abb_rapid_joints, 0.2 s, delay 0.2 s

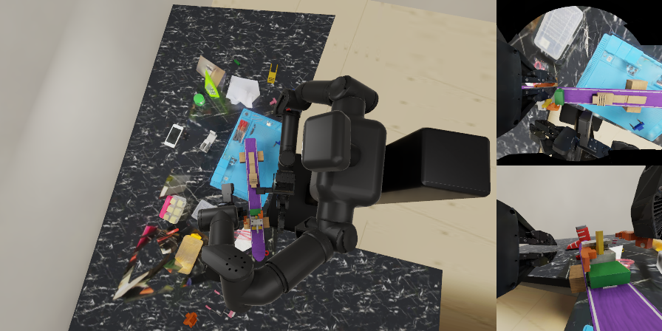R joints 147 -158 -79 -105 -119 1 -5, 83 257 87, -14 94 -30, -5 -31 -95, 17. L joints 51 147 23 -124 92 38 -15, 272 219 121, -23 -10 -97, -92 -31 25, 11. Camera 245 211 1259, 4 -19 -98, -98 -21 0
T_ROB_R: MoveAbsJ [146.8,-157.5,-79.5,-105.2,-119.2,1.1,-5.4], vmax, fine, tool0;
T_ROB_R: g_MoveTo 16.7;
T_ROB_L: MoveAbsJ [50.9,146.6,22.9,-123.6,91.8,37.5,-15.0], vmax, fine, tool0;
T_ROB_L: g_MoveTo 11.4;

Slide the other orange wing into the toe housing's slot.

T_ROB_R: g_MoveTo 17.2;
T_ROB_L: MoveAbsJ [53.2,147.0,23.2,-123.4,91.9,36.7,-13.5], vmax, fine, tool0;
T_ROB_L: g_MoveTo 4.3;
